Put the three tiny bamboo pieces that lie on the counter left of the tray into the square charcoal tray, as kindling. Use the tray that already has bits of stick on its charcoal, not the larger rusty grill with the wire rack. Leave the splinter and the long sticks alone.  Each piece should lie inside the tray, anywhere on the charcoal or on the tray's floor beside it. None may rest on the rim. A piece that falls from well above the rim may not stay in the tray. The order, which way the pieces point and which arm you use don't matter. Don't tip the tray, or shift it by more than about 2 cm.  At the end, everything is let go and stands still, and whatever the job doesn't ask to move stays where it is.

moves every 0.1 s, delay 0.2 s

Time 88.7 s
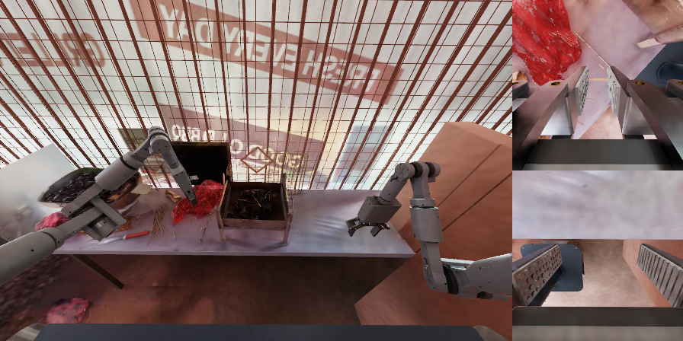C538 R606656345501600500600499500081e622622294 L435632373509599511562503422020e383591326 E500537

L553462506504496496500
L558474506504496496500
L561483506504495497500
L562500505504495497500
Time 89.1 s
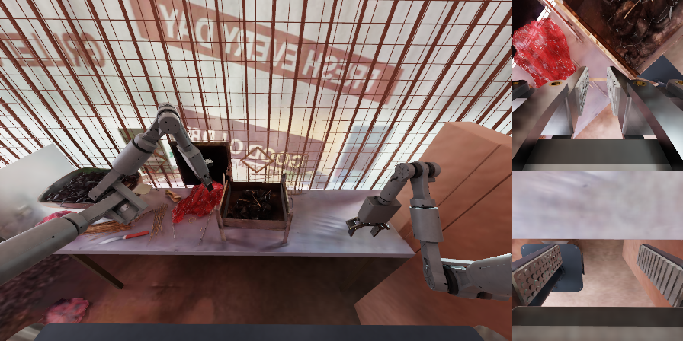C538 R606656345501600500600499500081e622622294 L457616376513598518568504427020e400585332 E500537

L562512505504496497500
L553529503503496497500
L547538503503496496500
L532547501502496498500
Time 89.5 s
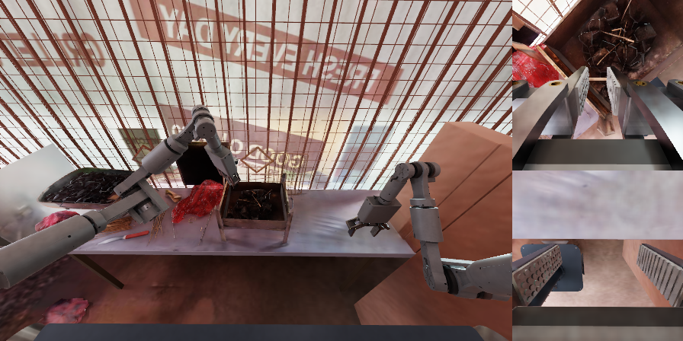C538 R606656345501600500600499500081e622622294 L482620379517595525574505432020e415585331 E500537

L522549499
L511543498e497513492
L506535498e492508496
L501523500
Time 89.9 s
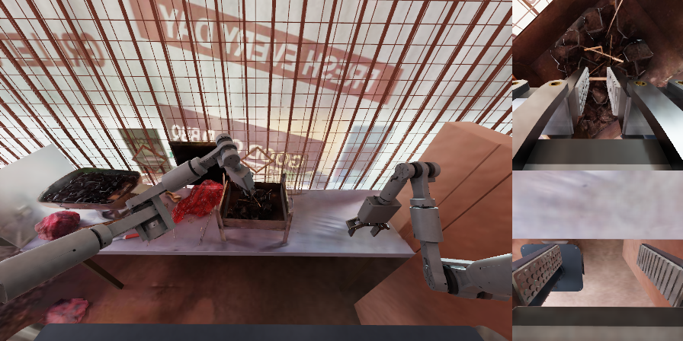C538 R606656345501600500600499500081e622622294 L494640379518595527576504435020e420592326 E500537

L499514500
L500507500500499499520
L500502500500499499520e495499502
L499501499500500500516e496497503
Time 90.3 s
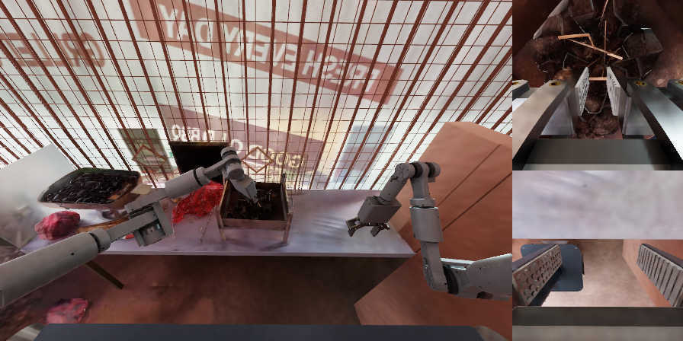C538 R606656345501600500600499500081e622622294 L494646379519594527576504435025e419594325 E500537

L499500500
hold
hold
hold
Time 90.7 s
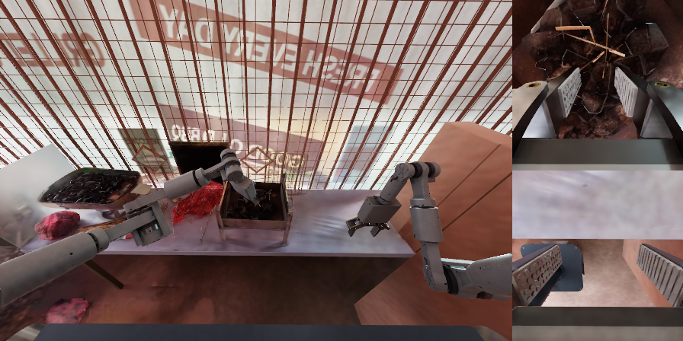C538 R606656345501600500600499500081e622622294 L494647379518595527576504435039e418593326 E500537

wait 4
L499491500
L499483500
L496464501499504501500
L492448500499508503500
L484441501499510503500e492461523
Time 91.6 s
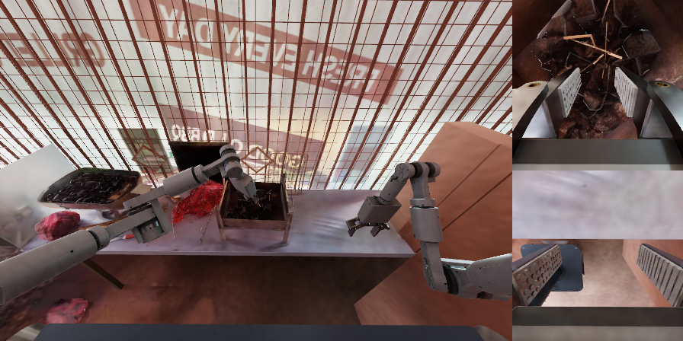C538 R606656345501600500600499500081e622622294 L493640378518595525574503433039e417589328 E500537

L478442498498512503500e487460521
L464450499499512504500
L456457497498512504500
L447475495498512504500
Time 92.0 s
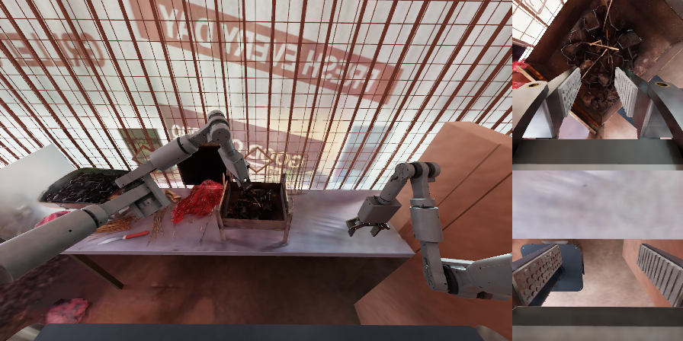C538 R606656345501600500600499500081e622622294 L483616377517597520561506421039e412576335 E500537

L443489494498512503500
L442511493497512504500
L444525495498511504500
L451540494497511505500
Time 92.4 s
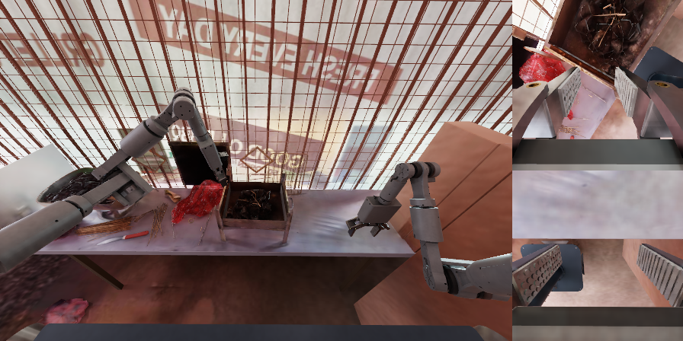C538 R606656345501600500600499500081e622622294 L460611374514598513544506411039e397574337 E500537

L457547494497512505500
L465553494497512504500
L470557495497512504500e480528480
L475559495497512505500e488527481
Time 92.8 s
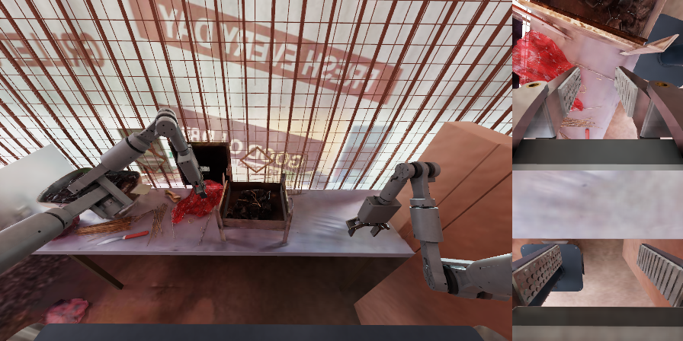C538 R606656345501600500600499500081e622622294 L443630372510599508526505404039e383583331 E500537

L480561494496511505500
L484562495496512505500
L487562496497512505500
L491558497498509503500
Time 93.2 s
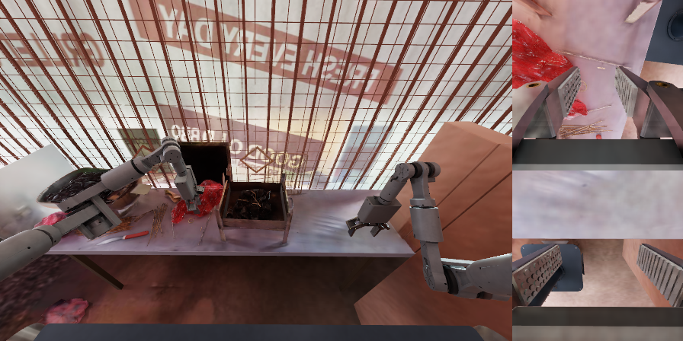C538 R606656345501600500600499500081e622622294 L433654371504600503507502400039e378592324 E500537

L494554497498506502500
L496544497499502502500
L498535497
L499523498
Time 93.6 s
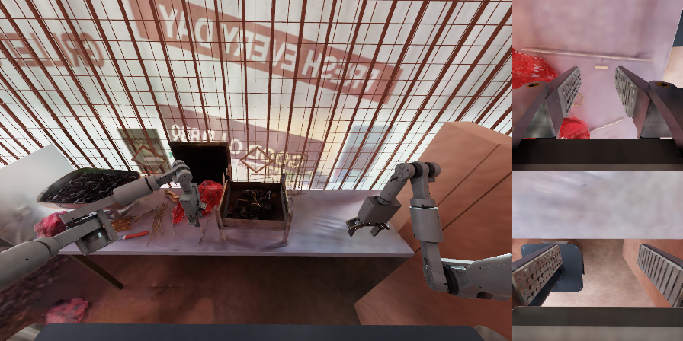C538 R606656345501600500600499500081e622622294 L430677371499600501498501400039e379598319 E500537

L499514498
L500506500
hold
hold
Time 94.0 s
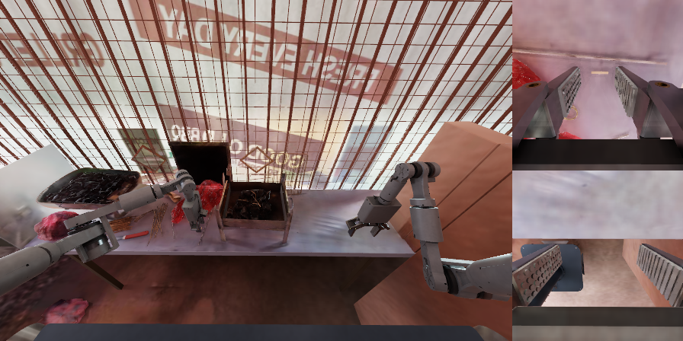C538 R606656345501600500600499500081e622622294 L430683371500600500498500400039e380601317 E500537

hold
L499502499
L499503498
L499503497499500499500
L499503499
L499504500
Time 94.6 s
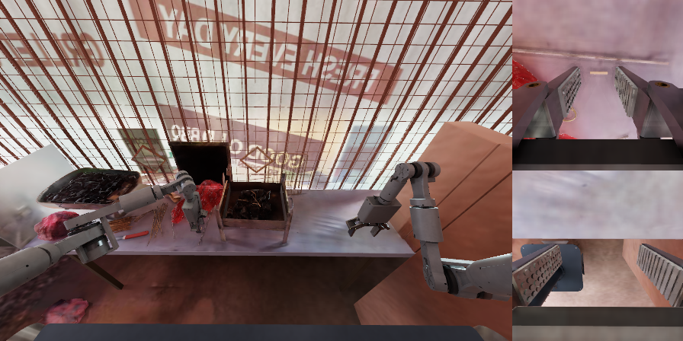C538 R606656345501600500600499500081e622622294 L430684370500600500498500400039e380601317 E500537

L500504500
L500504500
L500504500
L500504499
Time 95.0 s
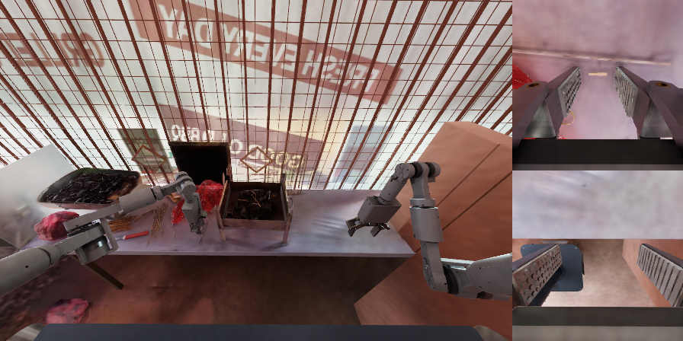C538 R606656345501600500600499500081e622622294 L430686370501600500498500400039e380602317 E500537

L500504499
L500500500
L500500500
L500501499
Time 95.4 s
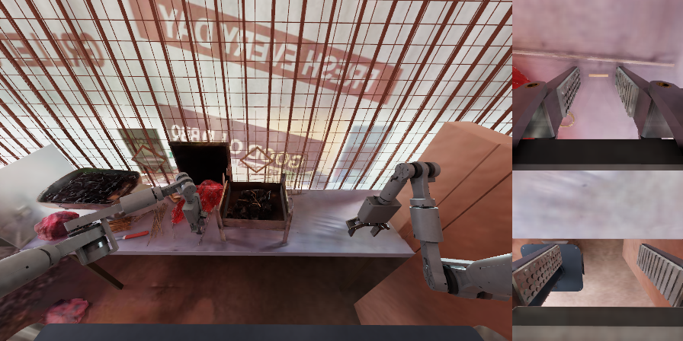C538 R606656345501600500600499500081e622622294 L430686370501600500498500400041e380602316 E500537

L500499499
L499498500
hold
hold
hold
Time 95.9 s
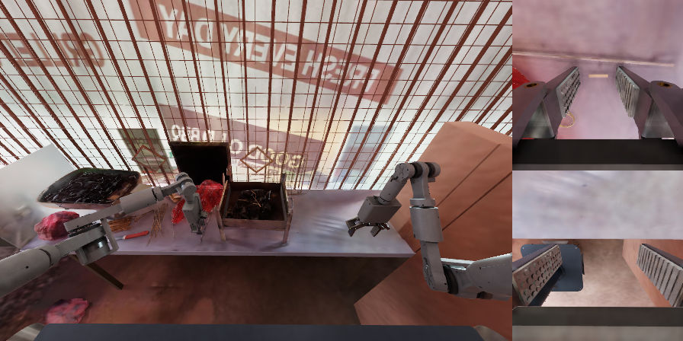C538 R606656345501600500600499500081e622622294 L431686370501600500497500400041e380602316 E500537

L500500499500500500495
L500500499500500500495
L500500500500500500495
L500500501500500500495
L500500500500500500495
L500500500500500500495
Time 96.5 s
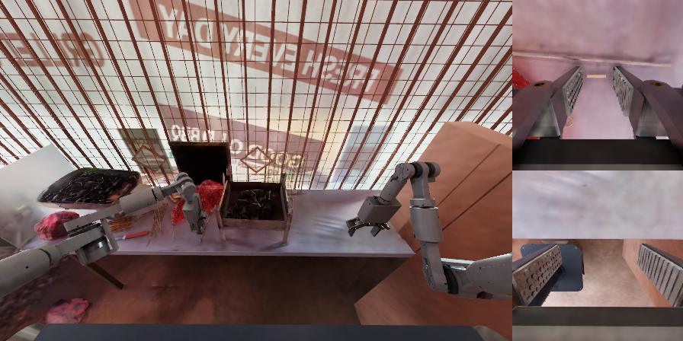C538 R606656345501600500600499500081e622622294 L431686370501600500498500400034e380602316 E500537

L499500500500500500495
L500500500500500500495
L500500500500500500495
L499501500500500500495
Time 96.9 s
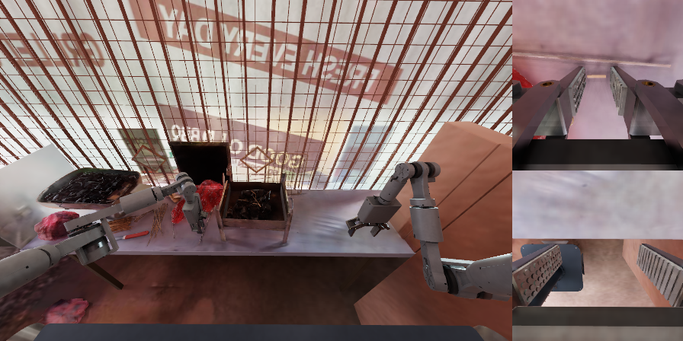C538 R606656345501600500600499500081e622622294 L431686370501600500498500400024e380602316 E500537

L499501500500500500495
L500500500500500500495
L499502498500500500495
L499500499500500500495
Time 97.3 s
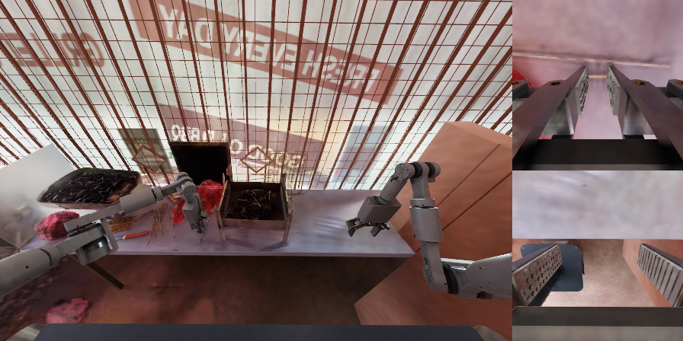C538 R606656345501600500600499500081e622622294 L431686370501600500498500400020e380602316 E500537

L499500500500500500495
L499500500500500500507
hold
hold
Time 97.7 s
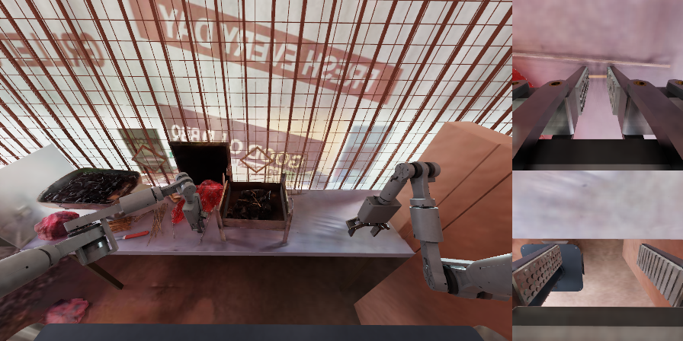C538 R606656345501600500600499500081e622622294 L431686370501600500497500400020e380602316 E500537

hold
L500494499500500500509
L501487500
L501472501500498500500
L502459501501495499500
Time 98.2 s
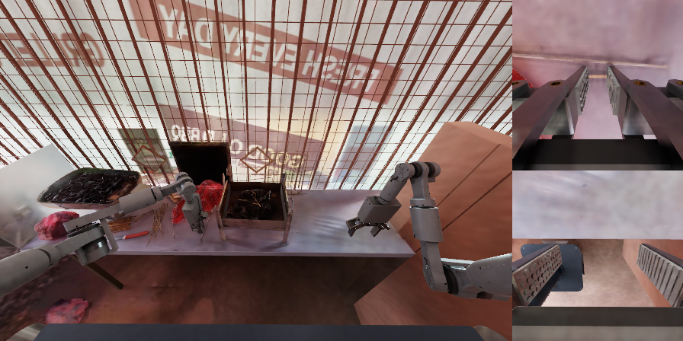C538 R606656345501600500600499500081e622622294 L431684369501600499498499400020e379601317 E500537

L504448503502492497500
L506441503502490496500
L509439503503489496500
L512440503503488496500
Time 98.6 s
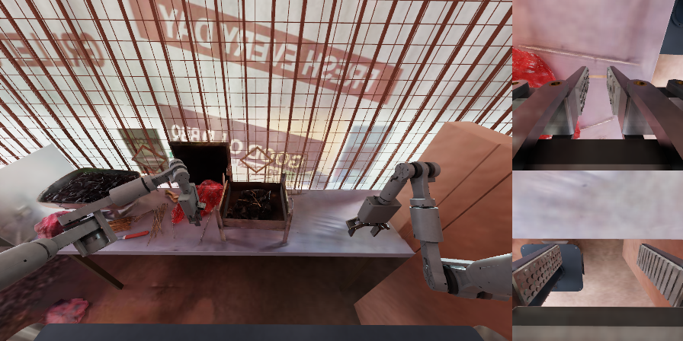C538 R606656345501600500600499500081e622622294 L432663369504600500509500400020e377596320 E500537

L516441503503488496500e513486515
L519440504503489496500e519485517
L525443504502489496500
L529444504503489496500
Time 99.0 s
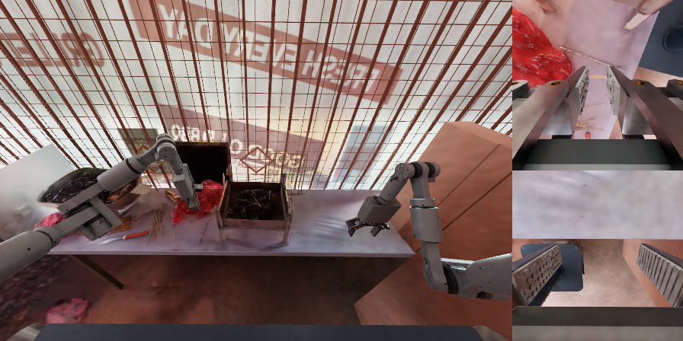C538 R606656345501600500600499500081e622622294 L437638370508600505529503404020e380589326 E500537

L535448504503489496500
L540452504502489496500
L548460503503490496500
L554467504503489496500
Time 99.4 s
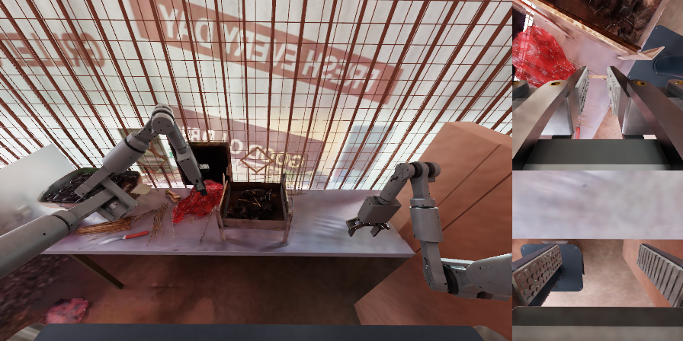C538 R606656345501600500600499500081e622622294 L451616371512599510545504411020e393581333 E500537

L558484503502489497500
L560497503502490497500
L555517502502490497500
L551530502502489496500
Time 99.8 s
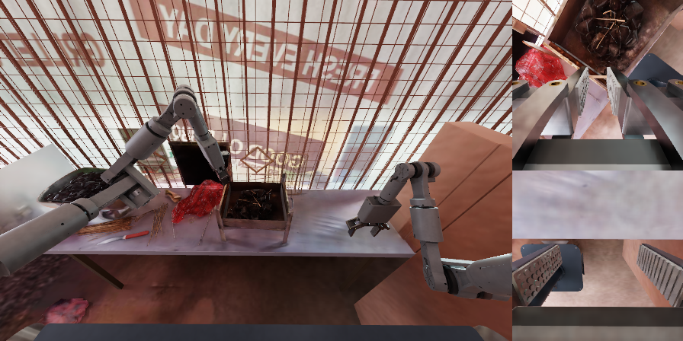C538 R606656345501600500600499500081e622622294 L474609373515598516560504420020e410576336 E500537

L540544500502488497500
L531552500502489497500
L520554499501493498500
L512552498500495499500
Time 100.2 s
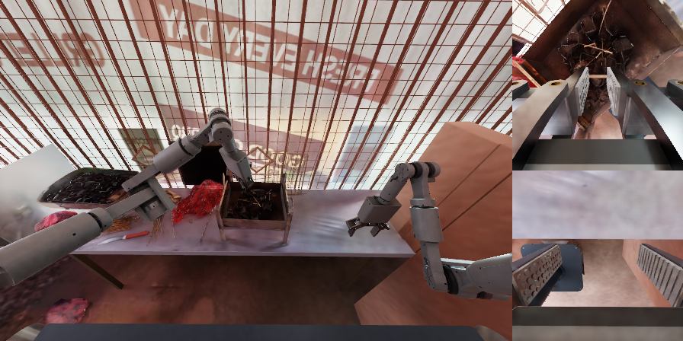C538 R606656345501600500600499500081e622622294 L493624375518596523574503432020e420582332 E500537

L506543498e494514493
L502535498e492507497
L498522501
L499514500
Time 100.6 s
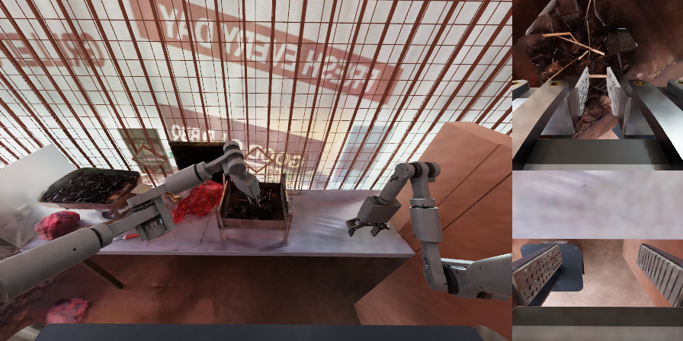C538 R606656345501600500600499500081e622622294 L498643373519595524576501435020e421591327 E500537

L500506500500500500520
L500502500500500500520e498497503
L500500501500500500516e498496503
hold
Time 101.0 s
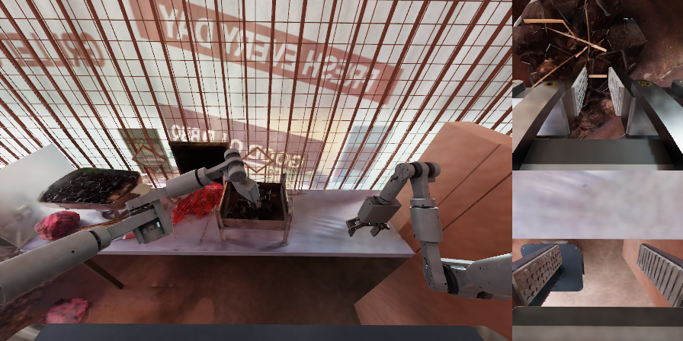C538 R606656345501600500600499500081e622622294 L497647373518596523576501435036e419592326 E500537

hold
hold
hold
hold
